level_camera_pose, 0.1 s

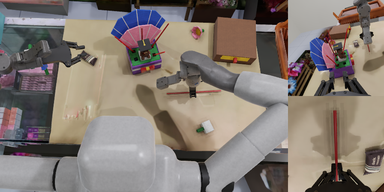R 200 1018 345, 18 98 0, -6 1 100, 4. L -220 780 416, 92 25 31, 24 27 -93, 20. Camera 1040, -1 95 31, 100 1 0
R550755336518598500494501600004 L445695354592525531524527407020

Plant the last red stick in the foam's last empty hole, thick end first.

R545747344515598514492487599000
